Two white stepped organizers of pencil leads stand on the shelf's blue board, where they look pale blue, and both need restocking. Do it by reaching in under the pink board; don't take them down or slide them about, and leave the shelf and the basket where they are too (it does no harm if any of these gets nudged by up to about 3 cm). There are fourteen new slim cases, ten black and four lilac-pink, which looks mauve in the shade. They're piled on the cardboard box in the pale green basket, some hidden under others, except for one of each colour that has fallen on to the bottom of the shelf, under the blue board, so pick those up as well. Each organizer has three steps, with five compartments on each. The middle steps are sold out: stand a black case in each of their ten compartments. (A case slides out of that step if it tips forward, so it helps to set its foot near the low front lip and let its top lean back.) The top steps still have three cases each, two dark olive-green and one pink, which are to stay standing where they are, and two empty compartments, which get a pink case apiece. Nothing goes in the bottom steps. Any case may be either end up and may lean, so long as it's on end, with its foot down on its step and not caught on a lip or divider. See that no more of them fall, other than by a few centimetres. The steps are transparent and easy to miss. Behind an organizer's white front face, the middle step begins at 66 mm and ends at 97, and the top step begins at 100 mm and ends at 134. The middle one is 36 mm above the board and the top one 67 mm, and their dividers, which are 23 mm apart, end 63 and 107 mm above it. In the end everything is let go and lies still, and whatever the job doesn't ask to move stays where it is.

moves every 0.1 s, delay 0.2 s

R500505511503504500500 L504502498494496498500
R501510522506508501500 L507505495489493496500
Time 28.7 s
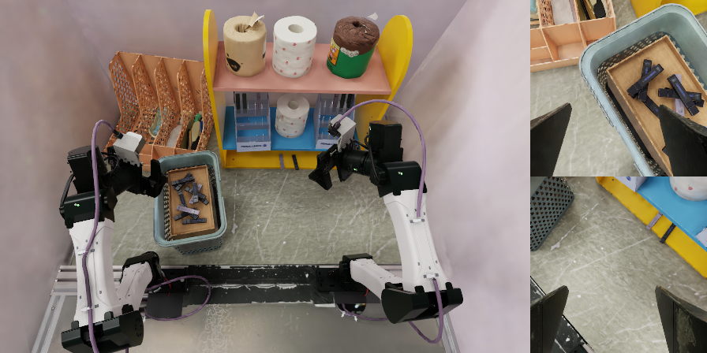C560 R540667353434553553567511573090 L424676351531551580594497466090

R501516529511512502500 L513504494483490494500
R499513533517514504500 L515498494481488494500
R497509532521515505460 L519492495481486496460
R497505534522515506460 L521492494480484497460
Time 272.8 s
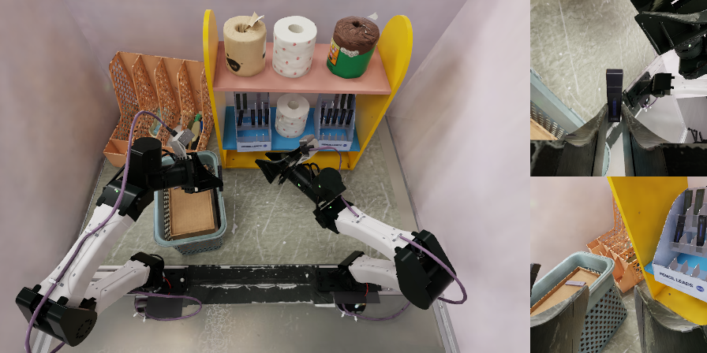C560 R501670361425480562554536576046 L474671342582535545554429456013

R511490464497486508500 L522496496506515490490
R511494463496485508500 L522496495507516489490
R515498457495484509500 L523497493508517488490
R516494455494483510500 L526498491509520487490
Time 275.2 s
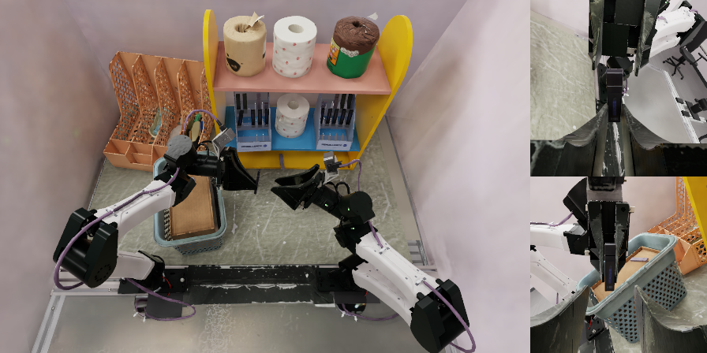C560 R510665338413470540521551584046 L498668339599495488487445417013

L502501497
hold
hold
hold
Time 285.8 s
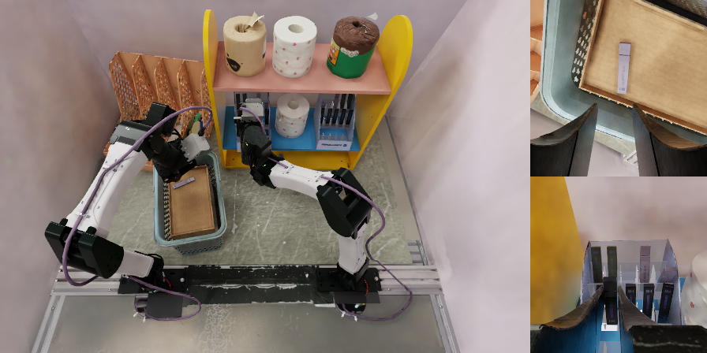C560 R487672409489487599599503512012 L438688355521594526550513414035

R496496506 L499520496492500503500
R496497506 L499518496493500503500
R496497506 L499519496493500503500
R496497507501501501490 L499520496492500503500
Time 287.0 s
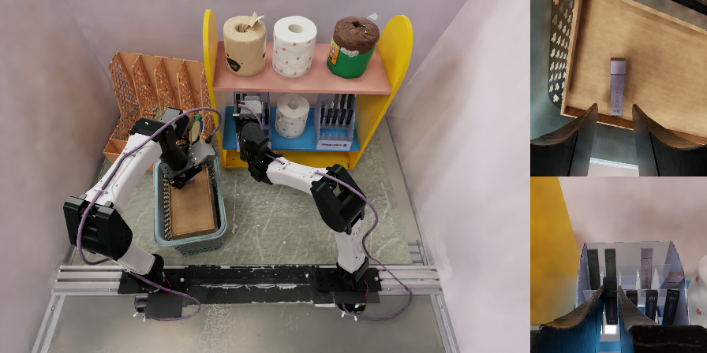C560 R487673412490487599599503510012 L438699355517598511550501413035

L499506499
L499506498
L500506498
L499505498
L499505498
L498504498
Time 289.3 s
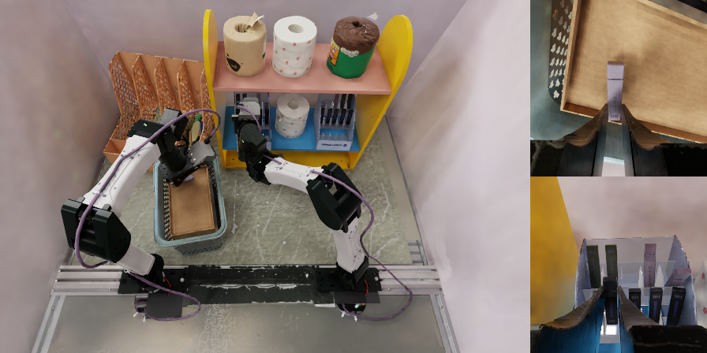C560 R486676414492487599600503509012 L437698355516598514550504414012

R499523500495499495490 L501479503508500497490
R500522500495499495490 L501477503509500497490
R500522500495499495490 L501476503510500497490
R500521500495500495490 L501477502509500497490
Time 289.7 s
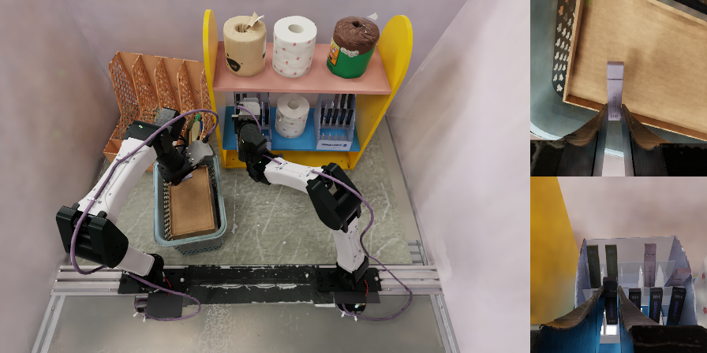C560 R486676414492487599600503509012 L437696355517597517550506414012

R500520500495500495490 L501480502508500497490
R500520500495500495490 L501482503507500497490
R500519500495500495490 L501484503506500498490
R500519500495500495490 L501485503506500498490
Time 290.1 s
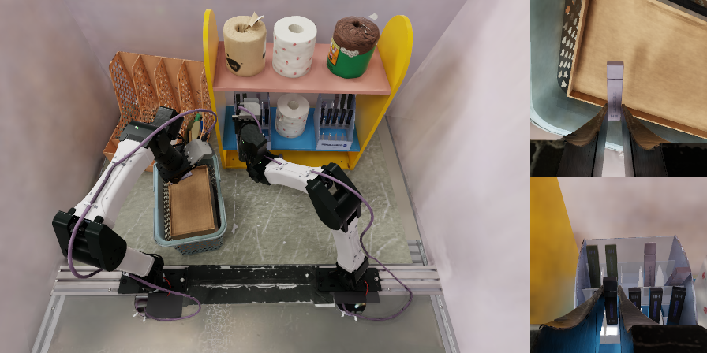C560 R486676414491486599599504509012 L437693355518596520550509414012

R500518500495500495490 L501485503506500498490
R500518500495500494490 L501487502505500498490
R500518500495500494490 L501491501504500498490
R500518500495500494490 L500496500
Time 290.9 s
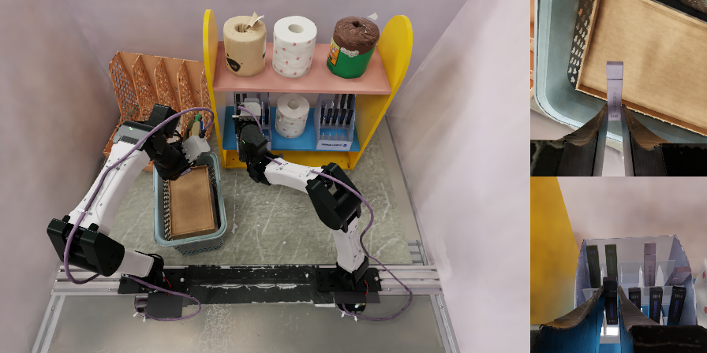C560 R486676414491486599599504509012 L438689355520595526550513415012

R500518500495500494490 L501502500
R500518500495500494490 L501502500
R500518500495500494490 L501502500
R500518500495500494490 L501502500
R500518500495500494490 L500502500
R500518500495500495490
R500513499496500495490 L506495500502502495490
R501509499497500496490 L513489499504503489490
R501504498497500497490 L521482497507504482490
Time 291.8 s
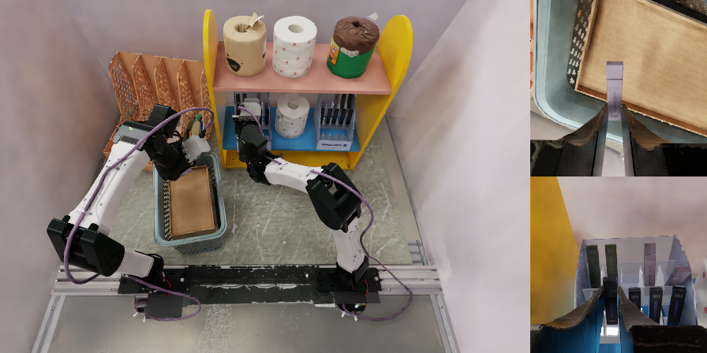C560 R486676414491486599599504509012 L438689355521594526550512414013

R502499498498500497490 L525476495510505478490
R502495498499500498490 L529474492510506475490
R503490497 L531478490509507474490
R503485497500500500490 L535481490507508474490
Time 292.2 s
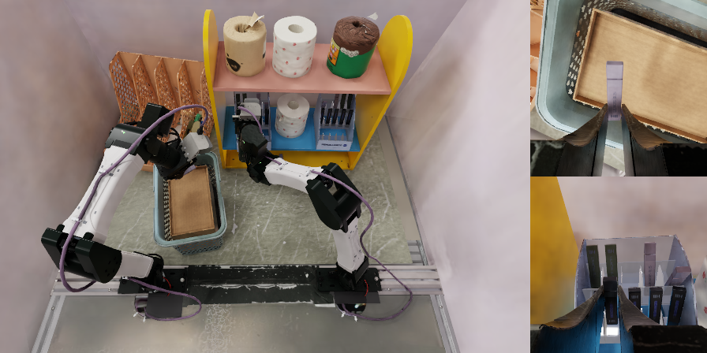C560 R486676414491486599599504509012 L443684354535588531549511414013

R503481496 L538482490505509474490
R503481496 L541480489505510474490
R503481497 L544479488505512474490
R503481497 L545479486504513474490
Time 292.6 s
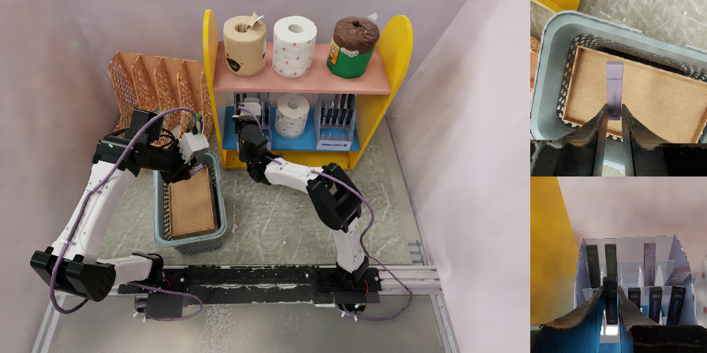C560 R486676413491487599599504509012 L450679351554577534546508411013

R502474497504500504490 L548478485503514474490
R502459498509500509490 L547478485502515474490
R502459498509500509490 L546478484502516474490
R502460498509500508490 L543479484502517474490
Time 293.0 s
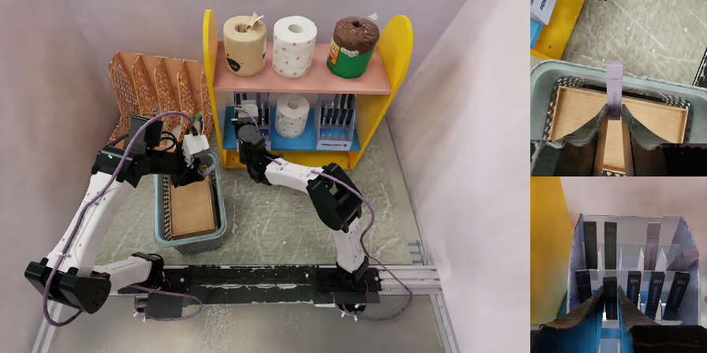C560 R486682413490495599599497510012 L463673347575559530536502407013

R502460498509500508490 L541479483502517475490
R502461498509500508490 L538479483501519476490
R502462498509500508490 L536479482501520477490
R502465498508500508490 L532481483501522478490
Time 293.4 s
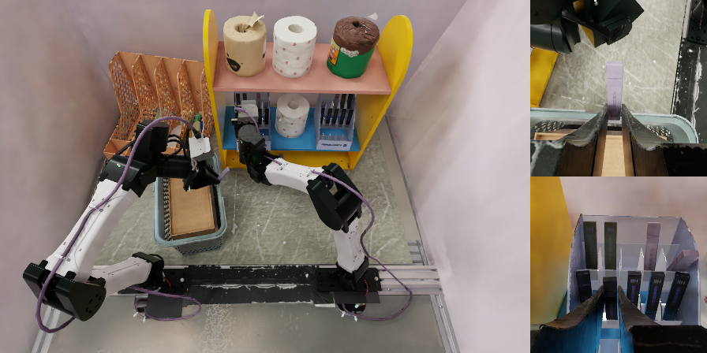C560 R486682413490494599599497510012 L474670343590540519522496403013

R501473499506500506490 L528485484500521480490
R500487500503500503490 L520488488500517485490
L518492490500516489490
R499509501 L516495492499514492490
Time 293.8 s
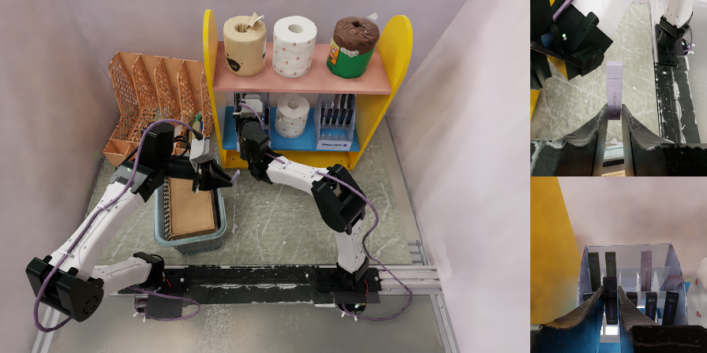C560 R487671413491486599599505510012 L483665339598521502503495400013

R499510501498501498490 L515499492499513493490
R500510501498501498490 L513501493498511495490
R499510501498500498490 L511503494498509497490
R499510501498500498490 L512504495497508498490
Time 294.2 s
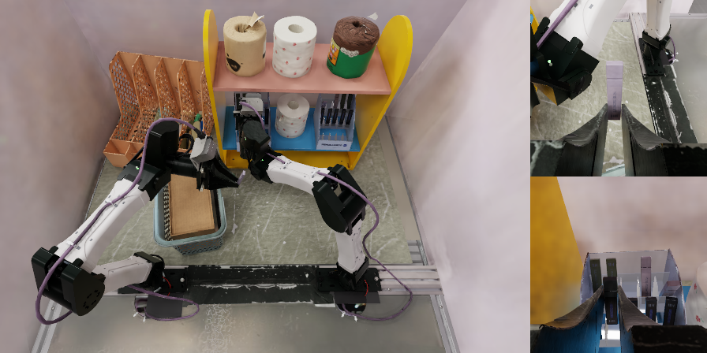C560 R487670413491485598599506510012 L487663337599513490491496400013

R499510501498500498490 L512505497497507499490
R499509501 L510505498497506499490
R499509501 L507504499498504500490
R499509501 L504503499
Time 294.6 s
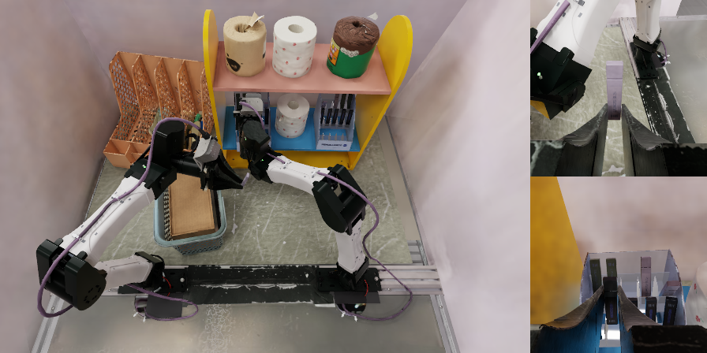C560 R487670413491485598599505510012 L490663336598510484484496401013

R499509501 L503502498
R499508501 L503502499
R499508501 L503502499
R499506500 L502502499
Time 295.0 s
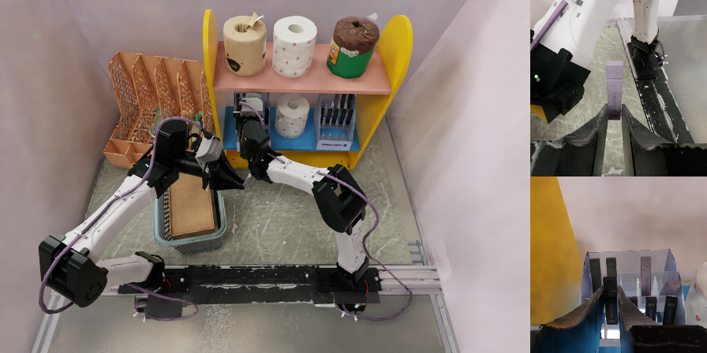C560 R487670413491485598599505510012 L490664336598510482482495402013

R500504500
hold
hold
hold
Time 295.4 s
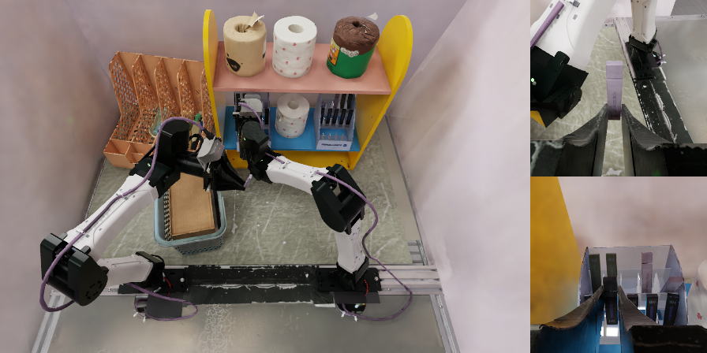C560 R486672413491486599599504510012 L491664336598510481481494402013

R500507500499500499490
R499513501498500498490
R499518501497500497490
R498519502496500496490
R499518502496500496490
R499513501497500497490
R499511501498500498490
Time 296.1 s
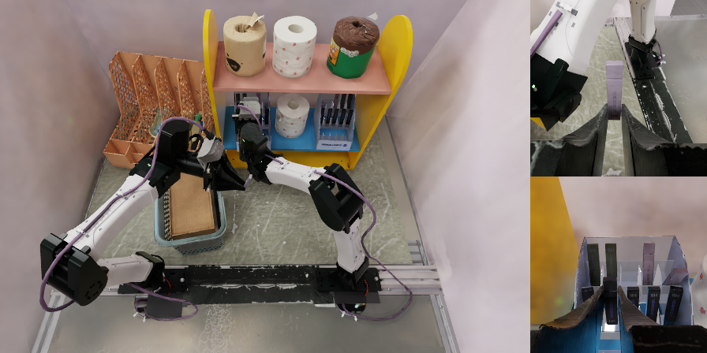C560 R486676413490489599599501510012 L491664336598510481481494402013

R499510501498500498490
R499511502
R499512502498500498490
R499510501
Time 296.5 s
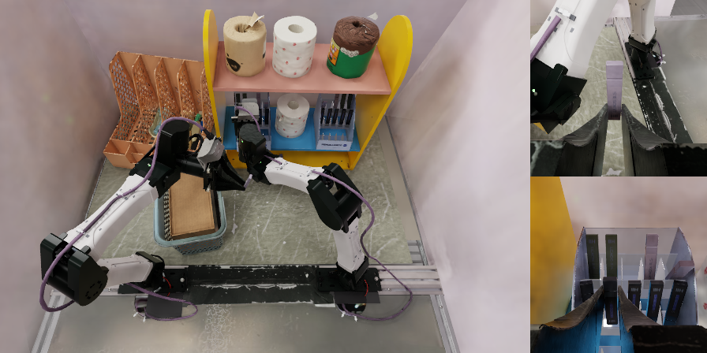C560 R486679413490491599600499510012 L491664336598510481481494402013

R499506501
R500503500
hold
hold
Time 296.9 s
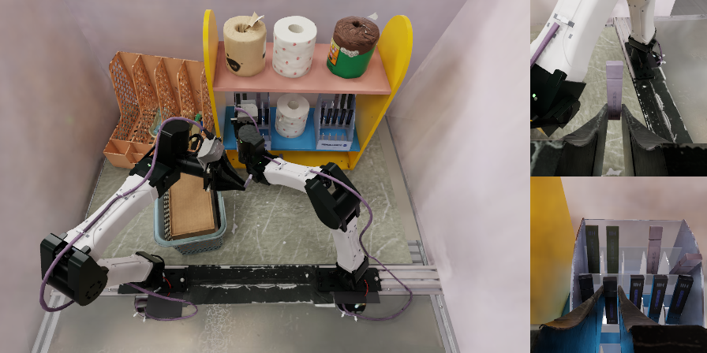C560 R485682414490493599599498510012 L491664336598510480481494402013

R500501500499500499514
R500501500499500499507
R501497500500500500506
R500493500
R501486491502499502500
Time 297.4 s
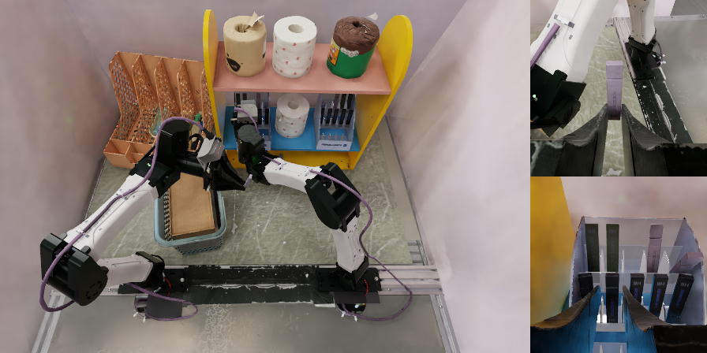C560 R486682414490493599599498510022 L491664336598510481481494402013

R502480483502498502500
R502475470503495503500
R501462459504493505500
R499455463506493506500
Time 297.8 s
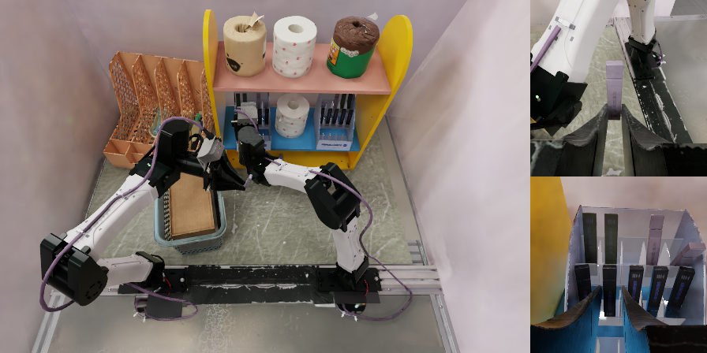C560 R486684413490495599599496510019 L491664336598510481481494402013

R497453461506488508500
R498462459506483508500
R499474465504484506500
R497471465505480509500
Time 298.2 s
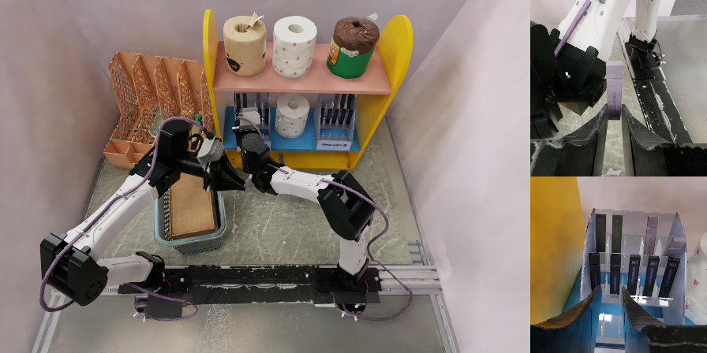C560 R487679402483495598599496517019 L491664336598510480481494402013

R496466465506476512500
R499469460507472513500
R501464457508470515500
R502460454509470516527
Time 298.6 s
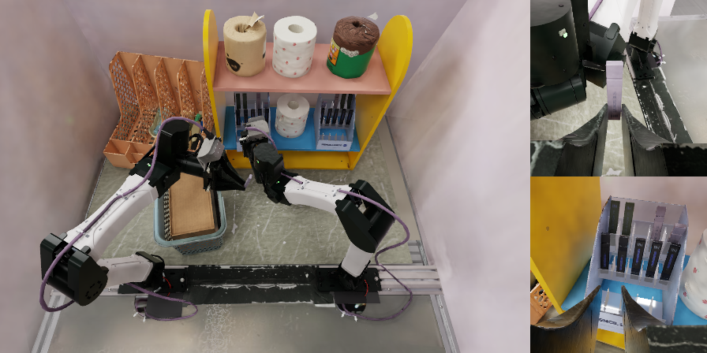C560 R489679393470496595595496530019 L491664336598510480481494402013

R503461451510470516527
R500464459509475514520
R502466458509478513500
R505468456509480512500
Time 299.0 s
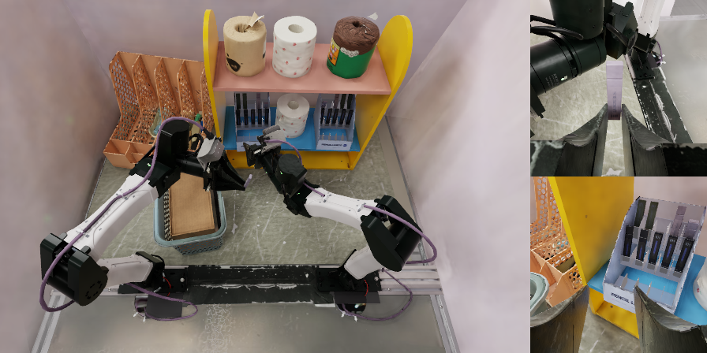C560 R492675379446490583583503555046 L491664336598510480481494402013

R509472454509481511500
R512469451509481513500
R512467451510482514500
R513471449509481513500
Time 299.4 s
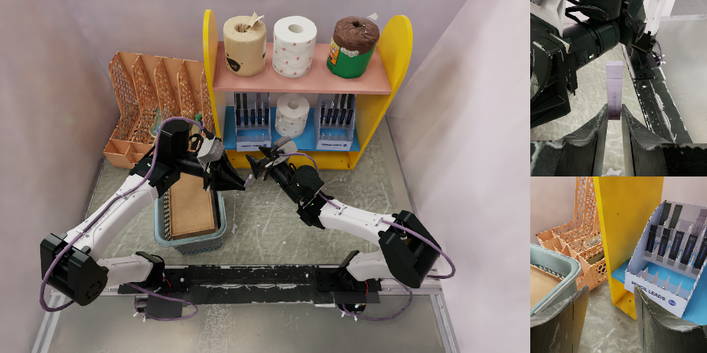C560 R494673368433483572573505569046 L491664336598510480481494402013

R508474462508486511500
R508475461508485511500
R509478459508484511500
R511483454507482511500
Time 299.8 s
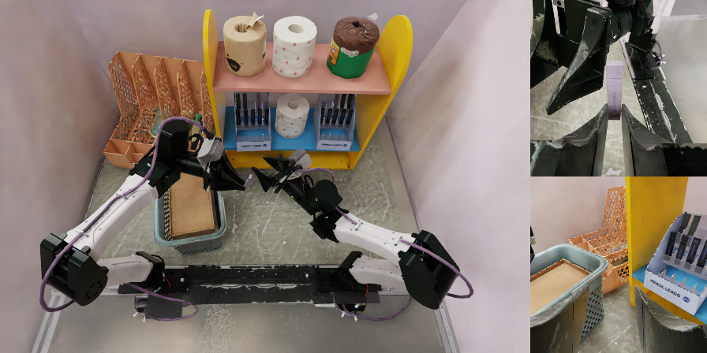C560 R498670357426475562563506578046 L491664336598510480481494402013

R513479450508480512500
R511477451508479512500
R510480455508479510500
R508483460507480508500
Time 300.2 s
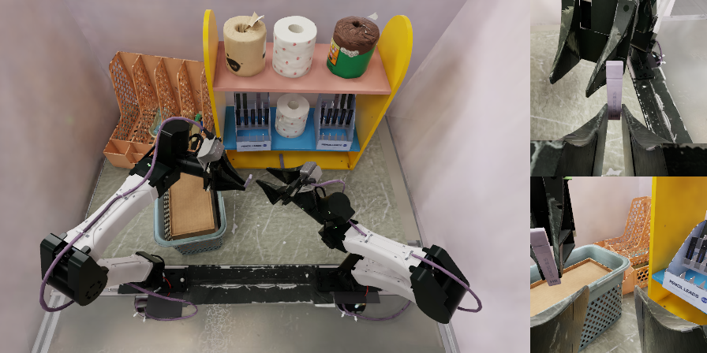C560 R502668345419467549550507586046 L491664336598510480481494402013

R508485466506482507500
R507487470505484505500
R506487474504487505500
R502487482503490504500
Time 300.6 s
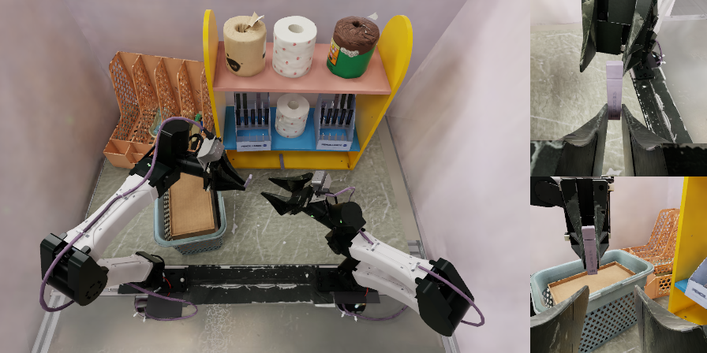C560 R505666336415460534535505593046 L491664336598510480481494402013

R498487489502493503500
R496488496501495502500
R495487499501497502500
R494482500502497503500
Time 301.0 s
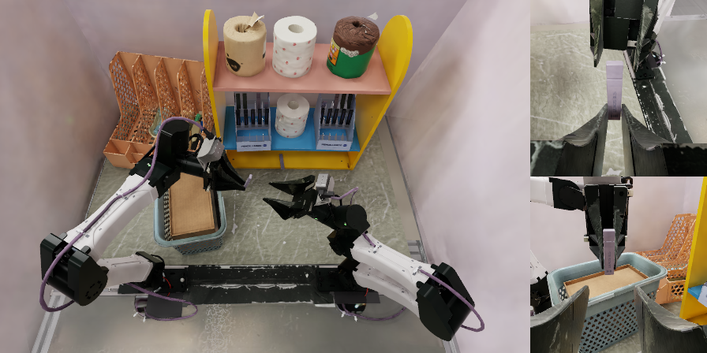C560 R505665332413458527528504596046 L491664336598510480481494402013

R496479499503498504500
R498480499503498504500
R500479496503498505500
R500479496503498505500
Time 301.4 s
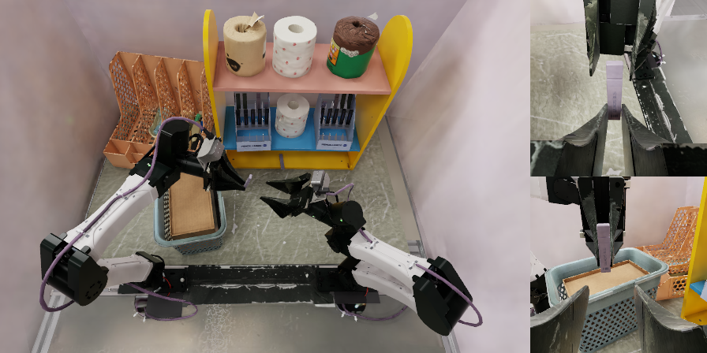C560 R503666333412461528528506596046 L491664336598510480481494402013

R501479496503498505500
R501480496503498505500
R501483496503499504500
R501490497502499503500
R500495497
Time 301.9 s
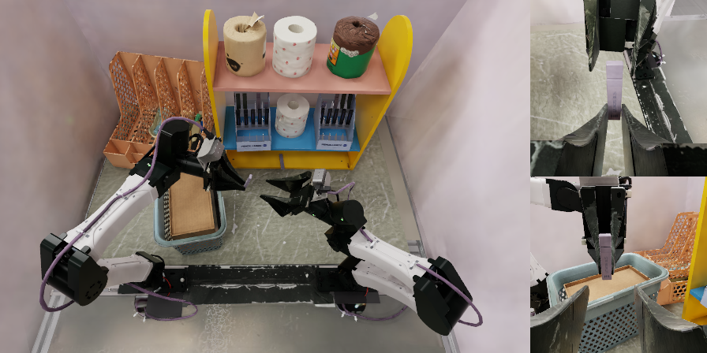C560 R503663333413459527527505596046 L491664336598510480481494402013

R500497498
R500499498
hold
hold
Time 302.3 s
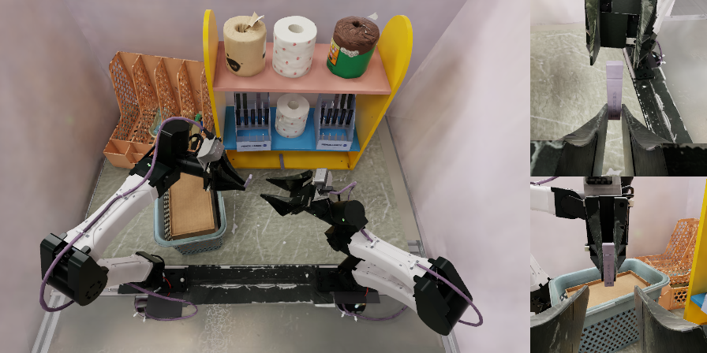C560 R504661333414457525526505596046 L491664336598510480481494402013

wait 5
R492496502500498499500
R484490504500497499500
R477486506500495499500
R474488507499495499500
R480496507499497498500
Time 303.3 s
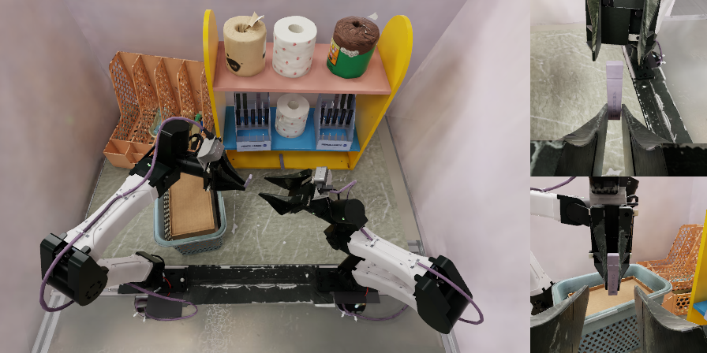C560 R502657332414455522524503597046 L491664336598510480481494402013

R485499504499498498500
R492496502
R493497504500499499500
R492501506
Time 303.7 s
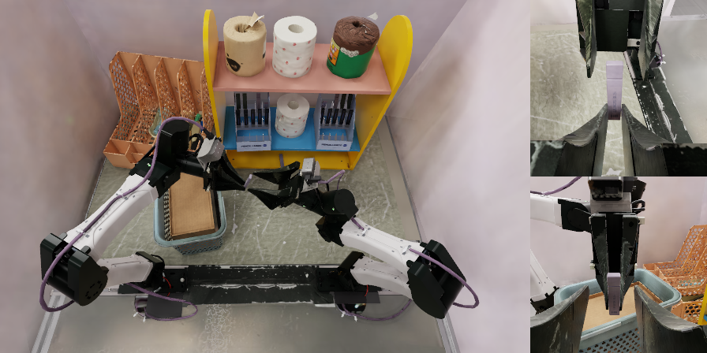C560 R495655333412456519519504598046 L491664336598510480481494402013

R493504506
R495505504
R497505503
R497505503
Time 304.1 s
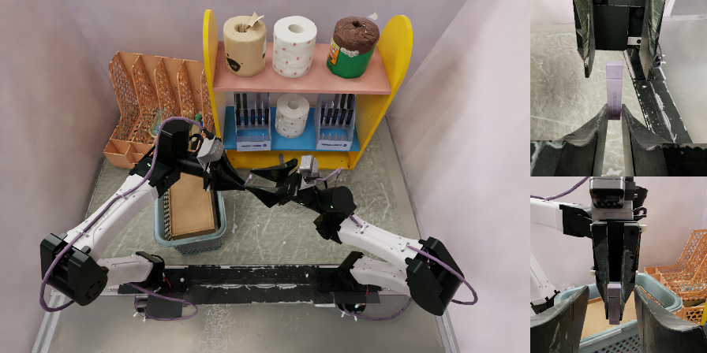C560 R494654334412456518518504598046 L491664336598510480481494402013

R498505503
R498505503
R498505503
R498505503
R498503502
R499502501
hold
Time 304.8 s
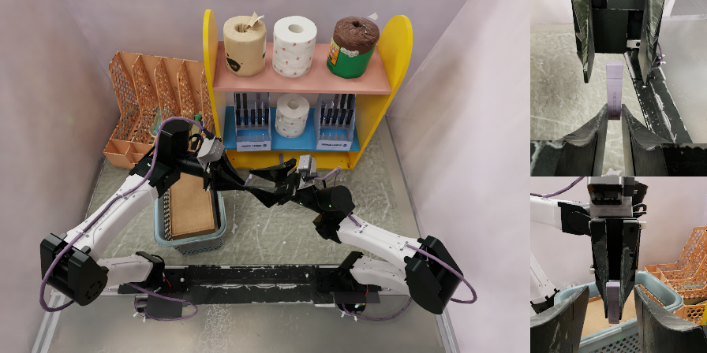C560 R493655334412457518518504598046 L491664336598510480481494402013

hold
hold
R501500500500500500461
R500499500500500500461
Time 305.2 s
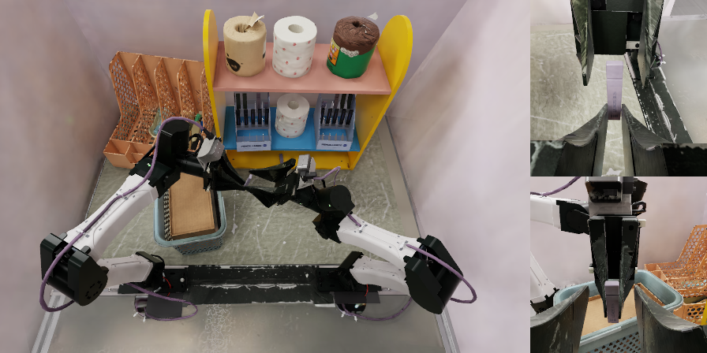C560 R493655334412457519518505598046 L491664336598510480481494402013

R500500500500500500472
R500500500500500500495
R500500499500500500495
R500499499500500500495
